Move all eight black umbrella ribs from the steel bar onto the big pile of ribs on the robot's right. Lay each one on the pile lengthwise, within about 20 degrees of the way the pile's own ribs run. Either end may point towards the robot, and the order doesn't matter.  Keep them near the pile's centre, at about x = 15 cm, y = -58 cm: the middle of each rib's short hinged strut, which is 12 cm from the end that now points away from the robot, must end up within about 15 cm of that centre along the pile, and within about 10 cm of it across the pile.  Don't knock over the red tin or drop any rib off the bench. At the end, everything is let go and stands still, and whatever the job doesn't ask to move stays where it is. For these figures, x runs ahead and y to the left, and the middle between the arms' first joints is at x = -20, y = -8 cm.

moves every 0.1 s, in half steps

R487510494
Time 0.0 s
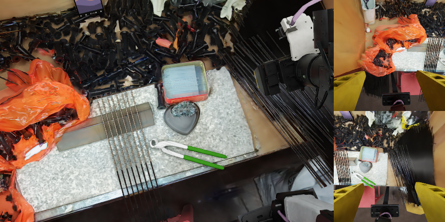C572 R561685334483588544594500535094 L402684274485588544594499534095

R475520488497500502500
R457536478495500503500
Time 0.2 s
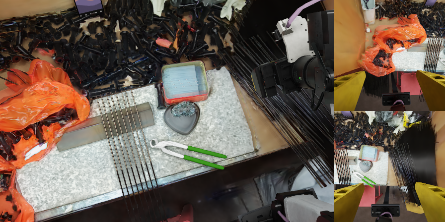C572 R559687334483589543593500536094 L402684274485588544594499534095

R442540471495502503500
R451530477
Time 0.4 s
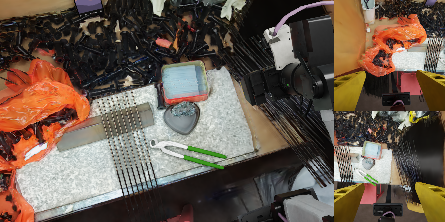C572 R553692330482590539592502539094 L402684274485588544594499534095

R451530480499506506500
R450534482499508506500
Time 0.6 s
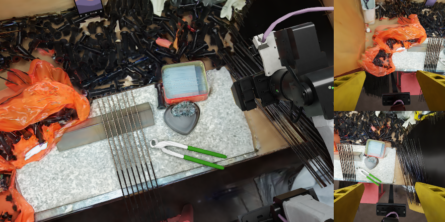C572 R550693329481591538592503539094 L402684274485588544594499534095

R441542476499508506500
R456528484501508504500
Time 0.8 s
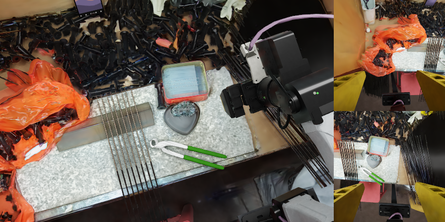C572 R544699325480592535592504540094 L402684274485588544594499534095

R458526487502510506500
R452528486502510506500
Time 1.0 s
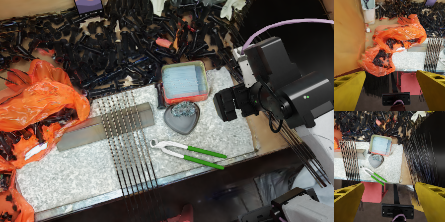C572 R542700325480592535592505539094 L402684274485588544594499534095

R441542476499508506500
R455530482499506506500
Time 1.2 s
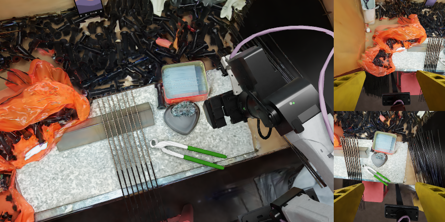C572 R537704322479592533592506540094 L402684274485588544594499534095

R455530486499510506500
R451532487499510506500
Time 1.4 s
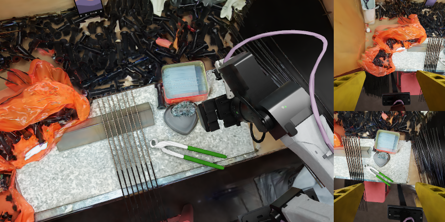C572 R532707320478592532592508539094 L402684274485588544594499534095

R438546479496508505500
R454538485495506503500
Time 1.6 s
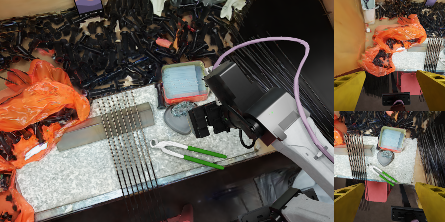C572 R527710317478593530591509539094 L402684274485588544594499534095

R453540488496508505500
R448540486498508504500
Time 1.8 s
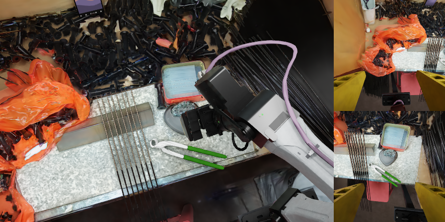C572 R524713316477593529592511538094 L402684274485588544594499534095

R435552478496506505500
R449540484497506502500
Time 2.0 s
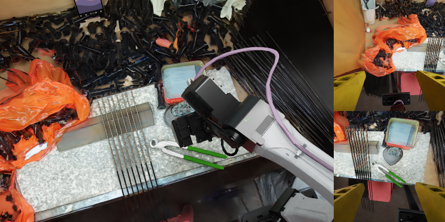C572 R520716313477593527591511539094 L402684274485588544594499534095

R451538487498508504500
R447538485496508505500
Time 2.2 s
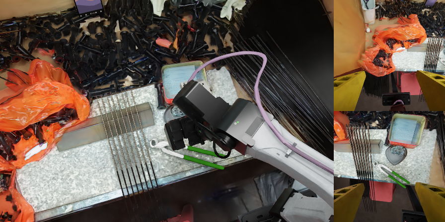C572 R515720311476594526592513538094 L402684274485588544594499534095

R437550477496506505500
R453542483495506503500
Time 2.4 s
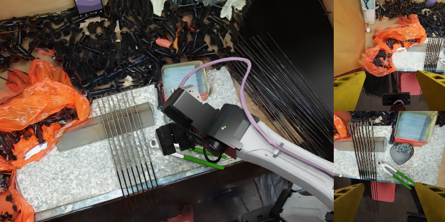C572 R510724309476594524591514538094 L402684274485588544594499534095

R451542484496506505500
R446540483496506505500
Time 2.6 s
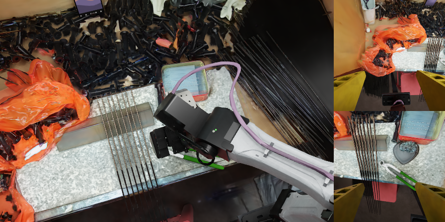C572 R507726308475594523591515537094 L402684274485588544594499534095

R433552475496504505500
R450542478497504502500
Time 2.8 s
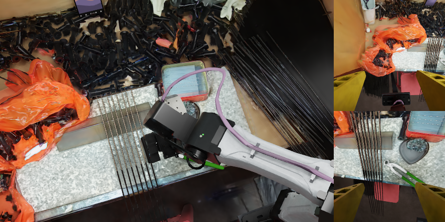C572 R503729306474594522591516538094 L402684274485588544594499534095

R452542481495506503500
R446542480496506505500
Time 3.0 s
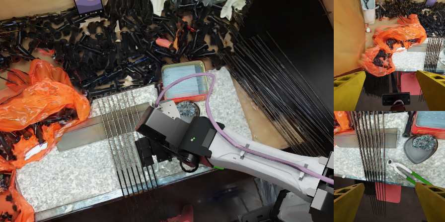C572 R498733304474594520591517537094 L402684274485588544594499534095

R436550475493504504500
R447540477495502503500
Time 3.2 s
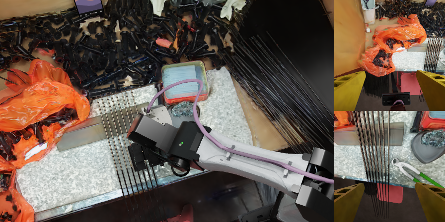C572 R494738301475595518591517537094 L402684274485588544594499534095

R451530484496504505500
R453520488497504509500
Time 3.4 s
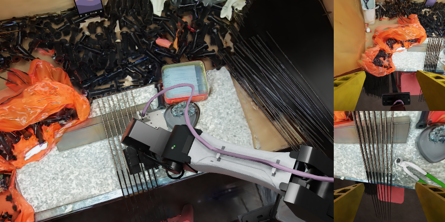C572 R492741300475595517592518536094 L402684274485588544594499534095

R452520486496502508500
R454516485497502507500
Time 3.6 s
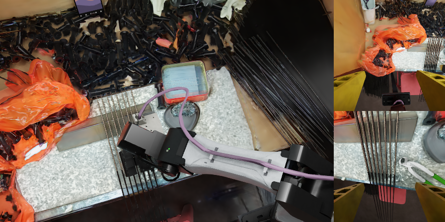C572 R490742299474595517591519536094 L402684274485588544594499534095

R458512487497502507500
R468502492497502507500
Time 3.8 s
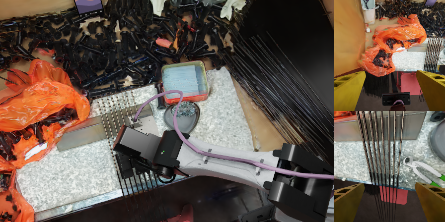C572 R487744298473595516591520536094 L402684274485588544594499534095

R473502496499502506500
R475502495
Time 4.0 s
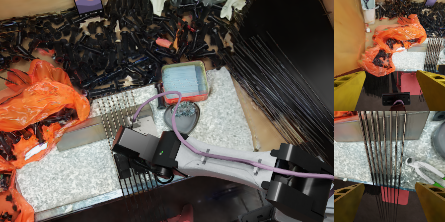C572 R486745298473595516591520535094 L402684274485588544594499534095

R474506493498500504500
R473506492
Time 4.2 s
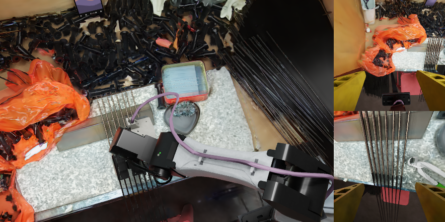C572 R485746297473595516591521535094 L402684274485588544594499534095

R473506492
R476504492
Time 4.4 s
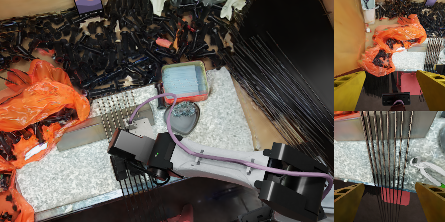C572 R484746297472595515591521535094 L402684274485588544594499534095

R481502493
R486498497
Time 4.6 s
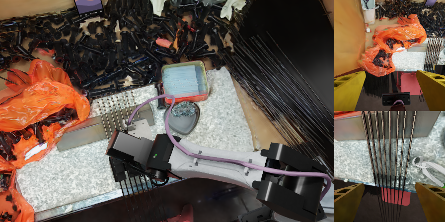C572 R483747296472595515591521535094 L402684274485588544594499534095

R487498499
R487498499
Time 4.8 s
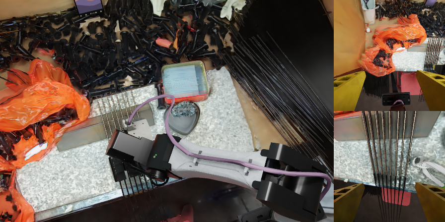C572 R483747296472595515591521535094 L402684274485588544594499534095

R489498498
R489498498
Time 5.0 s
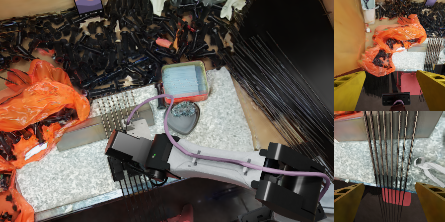C572 R482747296472595515591522535094 L402684274485588544594499534095

R493498497
hold
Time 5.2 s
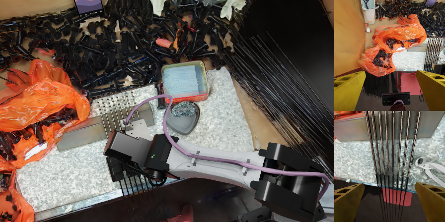C572 R481746296471595515591522535094 L402684274485588544594499534095

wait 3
R502514499
R503528498
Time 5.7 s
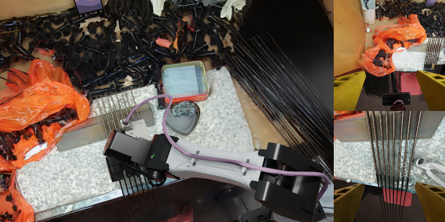C572 R481746296471594515591523535094 L402684274485588544594499534095

R503546498
R508560497
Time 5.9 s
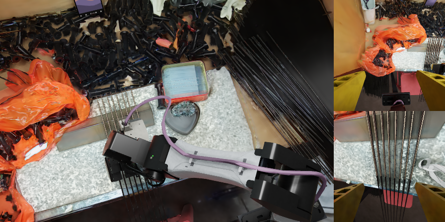C572 R480749296470594515591523535094 L402684274485588544594499534095

R511550498
R509540499
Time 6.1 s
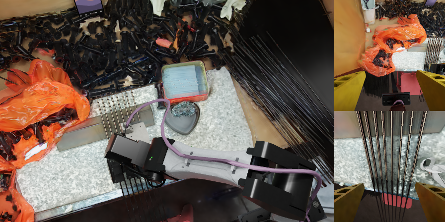C572 R481753296471595515591522535094 L402684274485588544594499534095

R506530498
R506528498
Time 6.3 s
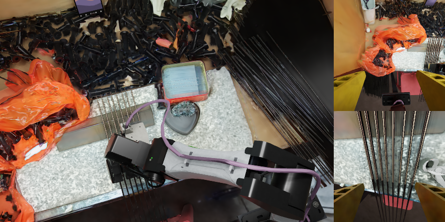C572 R480754296470594515591523535094 L402684274485588544594499534095

R507528496
R506522494
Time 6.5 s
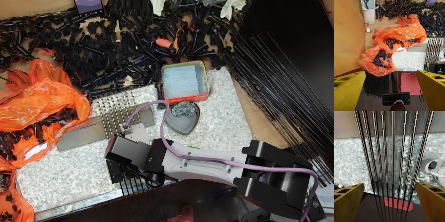C572 R480755296470594515591523535094 L402684274485588544594499534095

R503516493
R496518491499500496500
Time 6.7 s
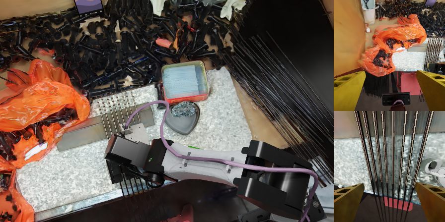C572 R480755296470594516591523535094 L402684274485588544594499534095

R491518489500502493500
R492518491498502494500
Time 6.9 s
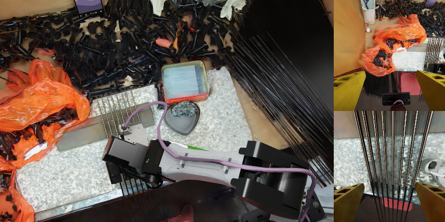C572 R480756296473595517592520535094 L402684274485588544594499534095

R493520493500502488500
R491522494502504484500
